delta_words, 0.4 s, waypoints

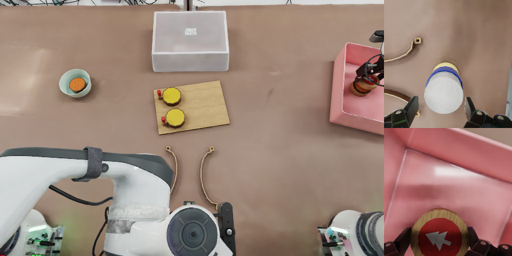R 682 813 529, -1 100 1, 100 1 8, 78. L -13 706 -16, -1 100 0, 0 0 -100, 66. Camera 867, 0 93 37, 100 0 0

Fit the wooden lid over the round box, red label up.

R left 6 up 5 near 7 tipnear 1 tipleft 1 close 1 L right 0 tipaway 0 open 1
